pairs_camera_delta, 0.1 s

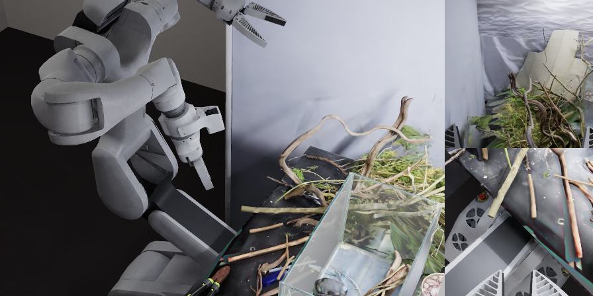R -39 83 1694, 29 71 64, 23 59 -77, 25. L 139 -317 1826, 83 55 -10, -46 56 -69, 119. Base. Camera 1311, 0 -78 -63

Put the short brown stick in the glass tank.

R: position x=+0 y=+0 z=+0 rotation rx=+0.0 ry=-0.1 rz=+0.0 grip=+1 | L: position x=+0 y=+0 z=+0 | base forward=+10 left=+1 turn_left=+0.0
